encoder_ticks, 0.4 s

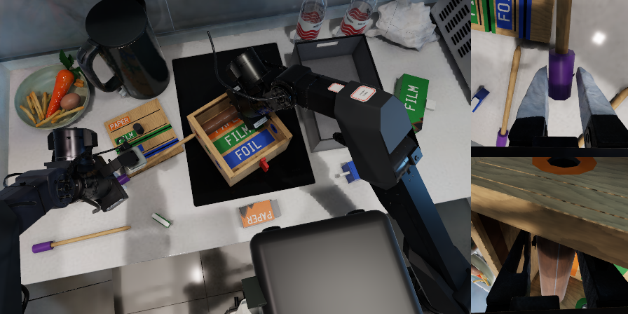R joints 31 136 -121 35 -5 95, 479 -41 70, 35 29 -89, -84 -32 -44, 30. L joints -10 103 -65 20 -1 61, 369 262 76, 22 -8 -97, -92 -36 -18, 19. Camera 162 40 743, 29 -7 -96, -24 -97 0
2402,3595,667,2451,1996,3124,30,1939,3223,1310,2279,2040,2737,19

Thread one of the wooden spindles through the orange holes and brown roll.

2402,3595,667,2451,1996,3124,0,1918,3236,1292,2290,2049,2720,0
